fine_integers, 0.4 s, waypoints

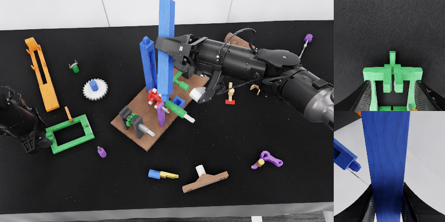R 372 -7 281, 49 86 -17, -49 43 76, 24. L 289 314 58, 7 -16 -98, 91 41 -1, 46. Camera 2 -3 704, 47 0 -88, -4 -100 -2
37174,-698,28077,-1748,19536,13638,2378,28901,31400,5824,16315,25099,-1518,4649

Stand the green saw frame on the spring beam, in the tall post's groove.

37193,-703,28053,-1747,19557,13631,0,29163,31028,4051,16327,25058,-1475,4670
